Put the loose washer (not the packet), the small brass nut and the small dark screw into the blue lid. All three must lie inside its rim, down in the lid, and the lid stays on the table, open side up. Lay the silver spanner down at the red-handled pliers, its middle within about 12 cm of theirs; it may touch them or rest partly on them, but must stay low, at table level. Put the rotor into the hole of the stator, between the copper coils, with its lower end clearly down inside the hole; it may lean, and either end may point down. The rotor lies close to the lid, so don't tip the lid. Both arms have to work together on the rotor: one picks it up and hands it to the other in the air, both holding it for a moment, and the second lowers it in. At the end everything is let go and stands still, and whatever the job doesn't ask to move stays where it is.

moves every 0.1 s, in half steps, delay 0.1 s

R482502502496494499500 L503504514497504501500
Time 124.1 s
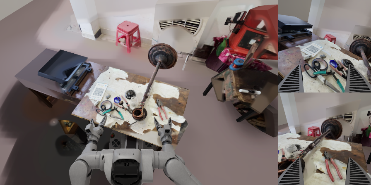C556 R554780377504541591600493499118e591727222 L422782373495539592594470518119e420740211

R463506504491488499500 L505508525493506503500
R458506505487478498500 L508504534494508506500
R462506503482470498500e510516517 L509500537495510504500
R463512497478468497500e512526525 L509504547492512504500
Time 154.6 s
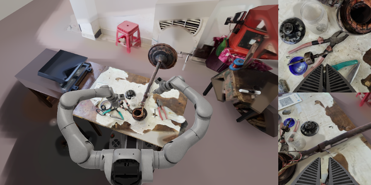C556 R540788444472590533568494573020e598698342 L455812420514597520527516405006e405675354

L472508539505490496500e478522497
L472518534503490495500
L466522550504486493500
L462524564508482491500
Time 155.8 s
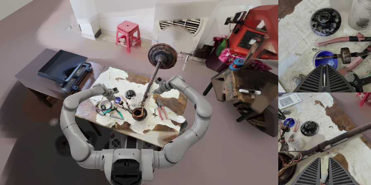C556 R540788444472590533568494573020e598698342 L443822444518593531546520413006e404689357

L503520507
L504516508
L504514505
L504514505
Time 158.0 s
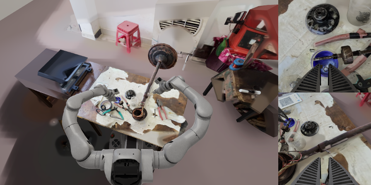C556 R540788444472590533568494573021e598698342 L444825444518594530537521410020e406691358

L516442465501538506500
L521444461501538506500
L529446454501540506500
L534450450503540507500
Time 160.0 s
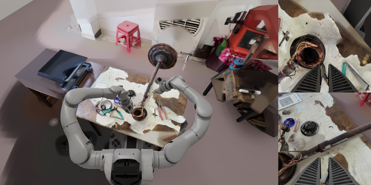C556 R540788444472590533568494573021e598698342 L487800398517598503416516449020e417668354

L555510458502540508500
L552512458502540508500
L553516461501540510500
L552518465499540509500
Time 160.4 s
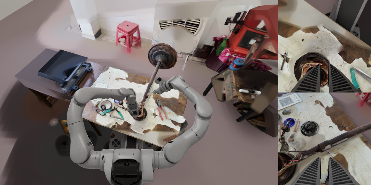C556 R540788444472590533568494573021e598698342 L499802389512599500404512474020e428669357

L554524466499540509500e565530510
L556528468502540508500
L536522476501524506500
L535526480499522504500
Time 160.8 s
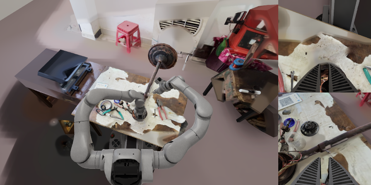C556 R540788444472590533568494573021e598698342 L511806383507600498400507500020e442674358

L546532485500528507500
L543530483500526507500
L541536486501514503500
L539540495
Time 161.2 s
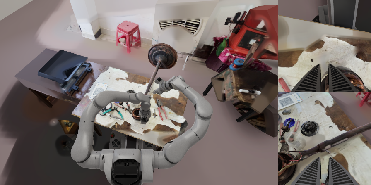C556 R540788444472590533568494573021e598698342 L520812379503600497401504515020e452680358

L538538497e547534491
L531532497e540530491
L521522497
L514520500
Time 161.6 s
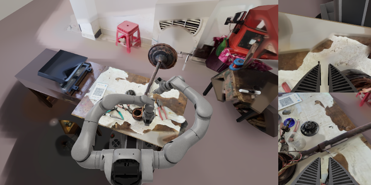C556 R540788444472590533568494573021e598698342 L528819378504600497401504516020e460686356

L509518504
L507518504
L504516505
L504512505
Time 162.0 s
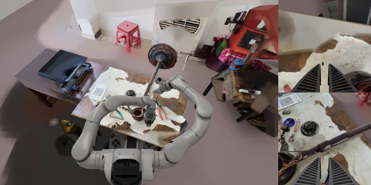C556 R540788444472590533568494573021e598698342 L530821378504600497401505516020e463689356

L501512506
L501512506
L501512506
L498508506
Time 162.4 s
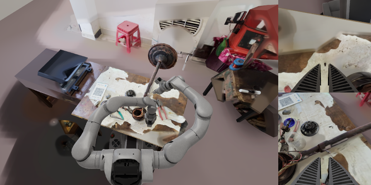C556 R540788444472590533568494573021e598698342 L532823378504600497401505516020e465691355

L494506506
L491502506e495510504
L491502506
L493502503
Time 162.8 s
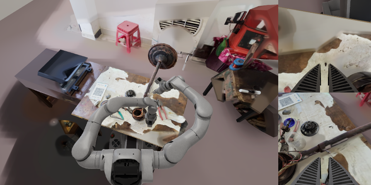C556 R540788444472590533568494573021e598698342 L533824378504600497401504517020e465693355

L492502504
L495500504
L498500503
hold
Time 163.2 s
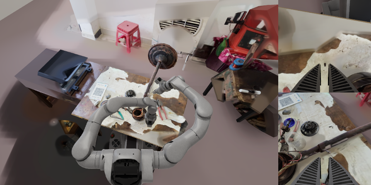C556 R540788444472590533568494573021e598698342 L532824378503600497401504516020e465693355

hold
hold
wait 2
L500510500
L500518500
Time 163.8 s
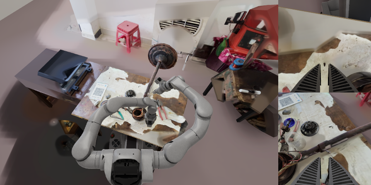C556 R540788444472590533568494573021e598698342 L532824379503600497401504517020e465693355

L500516500
L501514498
L501514498
L502514497
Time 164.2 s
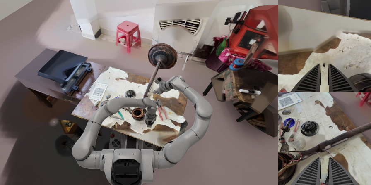C556 R540788444472590533568494573021e598698342 L531827379503600497401504516020e465695355

L502510497
L501510498
L501512498
L501512498e499518502
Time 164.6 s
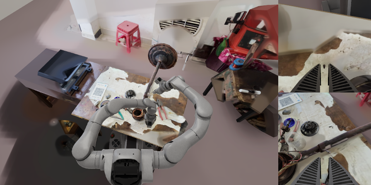C556 R540788444472590533568494573021e598698342 L532829379503600497401504516020e466697355

L501510498e499518502
L499506497
hold
hold
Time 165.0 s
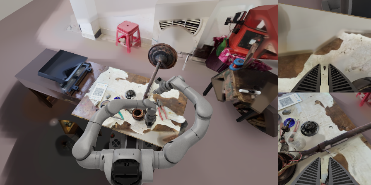C556 R540788444472590533568494573021e598698342 L532830378503600497401504517020e465699355

hold
hold
L500502500
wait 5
L500502500
L500502500499502502495
L501502498499502502495
L499502497500500500495
L499500497500500500495
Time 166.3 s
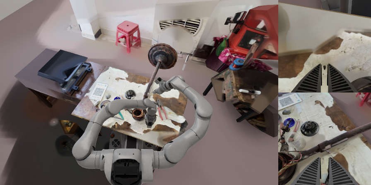C556 R540788444472590533568494573021e598698342 L532831379503600497401503517015e466699355

L499500497500500500495
L501500498500500500495
L502500501500500500495
L502500501500500500495
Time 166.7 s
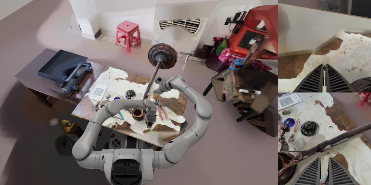C556 R540788444472590533568494573021e598698342 L532831378503600497401503517005e466699355

hold
hold
hold
L500488500500500500508
L500476500
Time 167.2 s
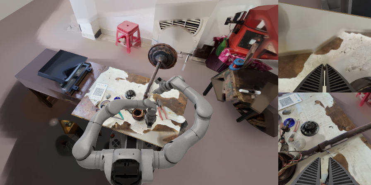C556 R540788444472590533568494573021e598698342 L532831378503600497401503517005e466698355

L499458502
L498446506
L500462507
L500484507
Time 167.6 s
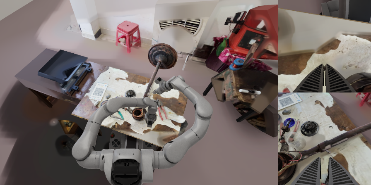C556 R540788444472590533568494573021e598698342 L532823378503600497402503517005e464694356

L501496503
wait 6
L485494497500492500500
L472486495501482498500
L453478495502472494500
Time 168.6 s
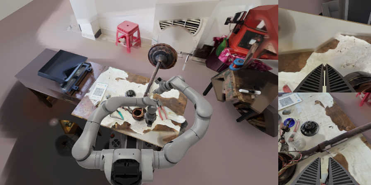C556 R540788444472590533568494573021e598698342 L530822378503600497401503513005e461691357

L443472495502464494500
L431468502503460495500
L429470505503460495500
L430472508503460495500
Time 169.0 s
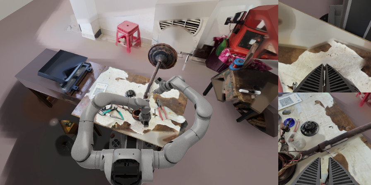C556 R540788444472590533568494573021e598698342 L519816376507600499401507488005e446682360

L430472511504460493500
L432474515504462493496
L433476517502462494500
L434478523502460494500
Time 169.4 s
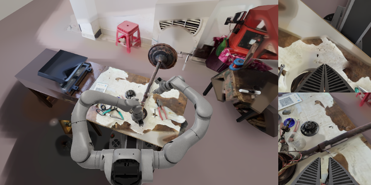C556 R540788444472590533568494573021e598698342 L505811378511599504408511462000e431676360

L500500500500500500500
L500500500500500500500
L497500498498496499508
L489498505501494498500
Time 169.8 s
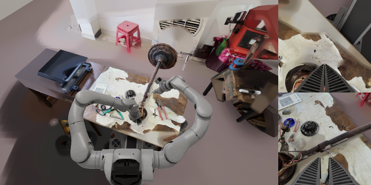C556 R540788444472590533568494573021e598698342 L500809379511599504412512454000e426674359

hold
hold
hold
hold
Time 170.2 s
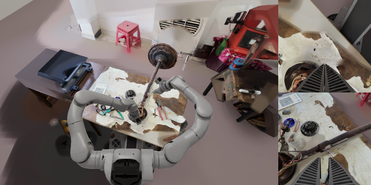C556 R540788444472590533568494573021e598698342 L500809379512599505413513453000e425674359

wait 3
L508508498499506502500
L514516497498512503500
L523526494497522505514
L530534491497528508508
L537538489497532508512
